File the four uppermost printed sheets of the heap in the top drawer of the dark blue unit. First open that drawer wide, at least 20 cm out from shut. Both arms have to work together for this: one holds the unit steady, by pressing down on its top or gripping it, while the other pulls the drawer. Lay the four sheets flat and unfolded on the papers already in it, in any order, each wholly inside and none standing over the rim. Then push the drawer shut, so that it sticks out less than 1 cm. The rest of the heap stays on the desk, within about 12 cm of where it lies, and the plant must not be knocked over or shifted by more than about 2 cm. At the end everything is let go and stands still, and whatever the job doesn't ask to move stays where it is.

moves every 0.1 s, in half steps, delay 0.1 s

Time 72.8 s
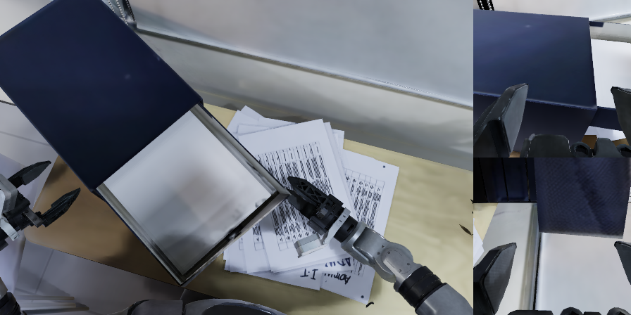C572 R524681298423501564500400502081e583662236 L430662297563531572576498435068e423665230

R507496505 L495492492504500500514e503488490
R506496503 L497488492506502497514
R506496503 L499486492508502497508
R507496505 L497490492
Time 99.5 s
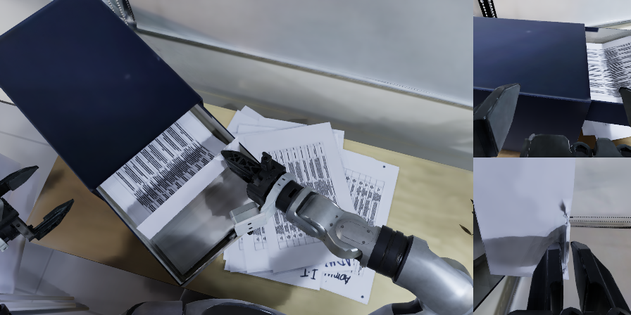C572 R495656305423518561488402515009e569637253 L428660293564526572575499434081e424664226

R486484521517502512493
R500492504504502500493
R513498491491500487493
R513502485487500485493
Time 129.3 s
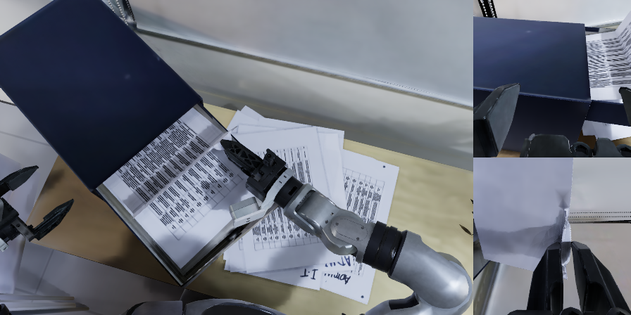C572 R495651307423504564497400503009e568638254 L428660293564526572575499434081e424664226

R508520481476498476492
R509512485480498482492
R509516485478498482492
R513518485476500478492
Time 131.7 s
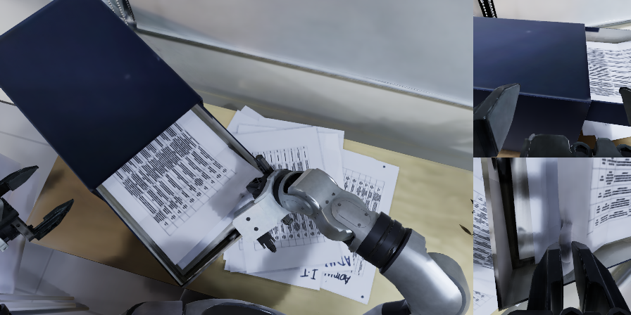C572 R507673294459588523439454565009e561629253 L428660293564526572575499434081e424664226

R502526500493502493493
R502524500493502495493
R502516502
R502506502498500498514
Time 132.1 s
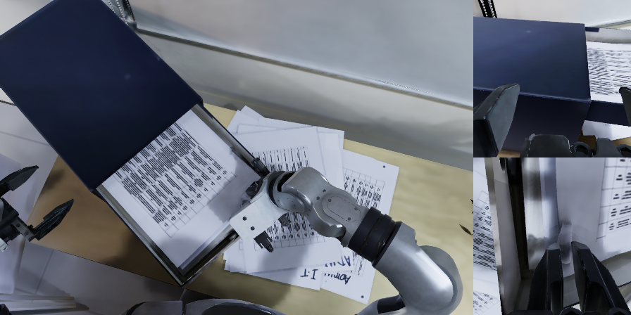C572 R507679293462591519438460567009e560630255 L428660293564526572575499434081e424664226

R500500500500500498511
R500496500502500500507
hold
hold
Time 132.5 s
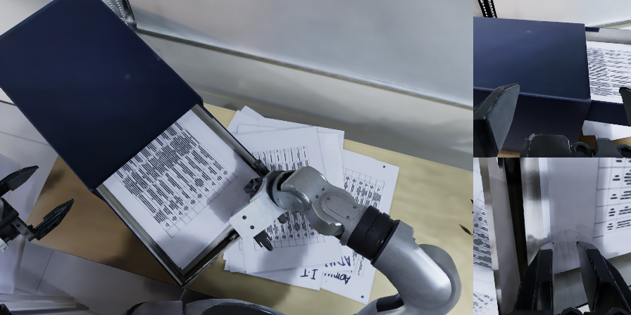C572 R507679293463591519438460567018e560630256 L428660293564526572575499434081e424664226

hold
hold
hold
R500486500
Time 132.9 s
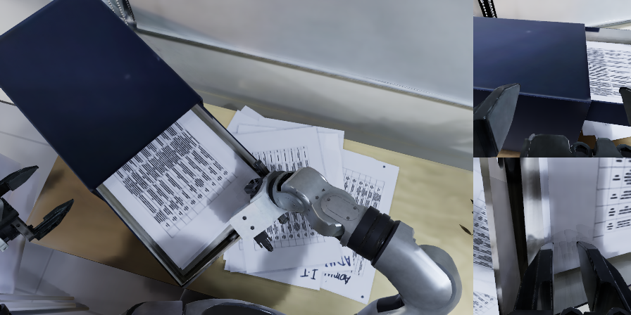C572 R507679293463591519438460567018e560630255 L428660293564526572575499434081e424664226

R498476502502500504500
R498466502505500506500
R496460504507500507500
R494460503507500507500
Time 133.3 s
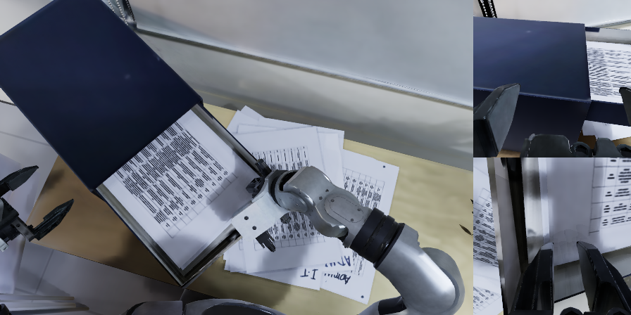C572 R508676293463591520437460567018e560629254 L428660293564526572575499434081e424664226

R494460503507500507500
R494464503505500508500
R494476503503500506500
R496486504
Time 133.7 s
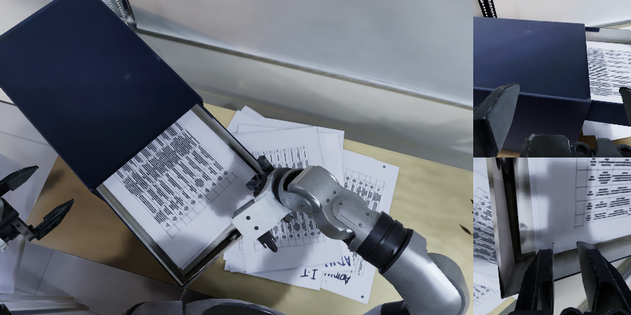C572 R507670293461589523438456565018e561628252 L428660293564526572575499434081e424664226

R496492504
R496492502
R496494502
R496494502
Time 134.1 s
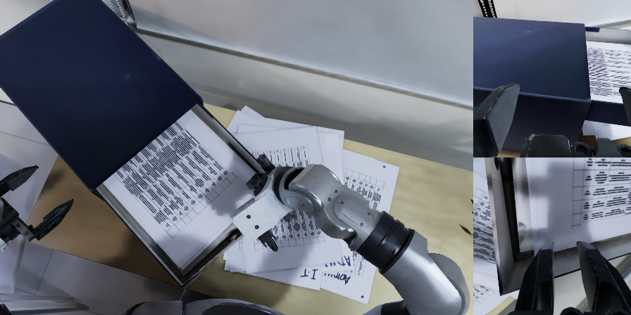C572 R507669293460589523438456565018e561628252 L428660293564526572575499434081e424664226

R496496502
R496498500
hold
hold
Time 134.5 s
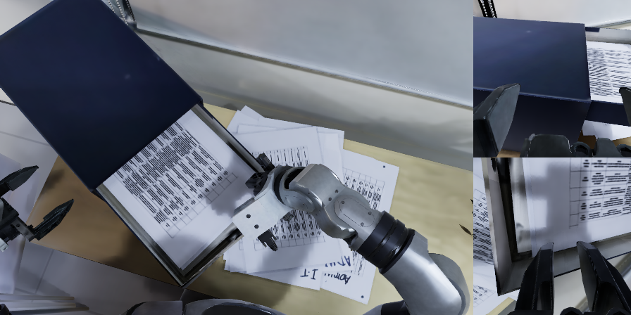C572 R507669294459588523439455565018e561628252 L428660293564526572575499434081e424664226

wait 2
R511498513504508504500e510506497
R544496542511526513500e531520491
R589494574518550520500e554538481
R629498590524566522500e563548470
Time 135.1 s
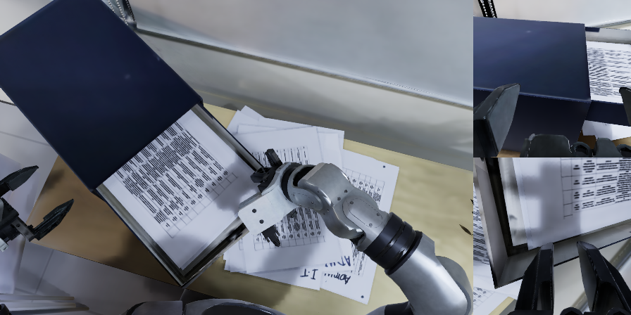C572 R511668298457585530449449569018e564630251 L428660293564526572575499434081e424664226

R636498579526566516500e555546467
R608498554521548508500e537532470
R553498525512522501500e517514486
R515498509506506497500
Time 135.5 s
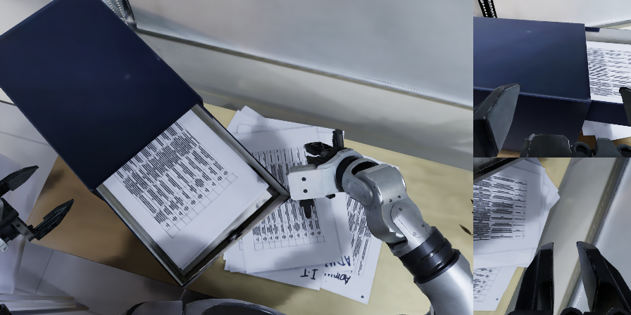C572 R532668310464576555481437575018e573637246 L428660293564526572575499434081e424664226

hold
hold
hold
R506514497500500498500e504504498
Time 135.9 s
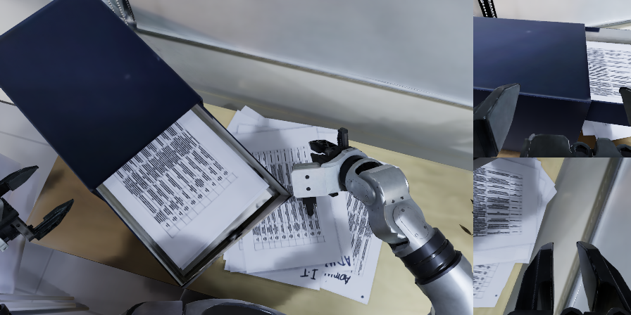C572 R533668311465575556482436575018e573638246 L428660293564526572575499434081e424664226

R523546492491504495500e510514497
R544592482481510492500e517528492
R563636464471514487500e523538490
R573660439464514485500e526544481
